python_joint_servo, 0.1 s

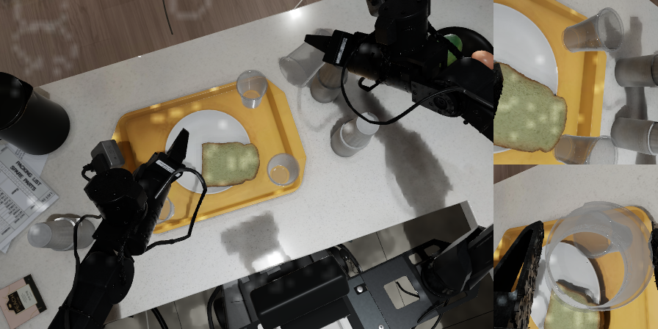R joints 15 93 -98 25 4 41, 473 -215 276, 73 30 -61, -19 -78 -60, 55. L joints -35 92 -75 1 6 -44, 422 97 238, 69 -49 -54, 2 -73 69, 90. Camera 239 30 865, 16 -7 -99, -40 -92 0
right.servo_j([0.260, 1.616, -1.702, 0.435, 0.070, 0.721])
right.gripper.move(0.055)
left.servo_j([-0.613, 1.601, -1.314, 0.014, 0.103, -0.762])
left.gripper.move(0.090)

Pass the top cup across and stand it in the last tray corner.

right.servo_j([0.335, 1.636, -1.664, 0.351, 0.069, 0.848])
right.gripper.move(0.053)
left.servo_j([-0.627, 1.655, -1.398, 0.010, 0.074, -0.872])
left.gripper.move(0.091)
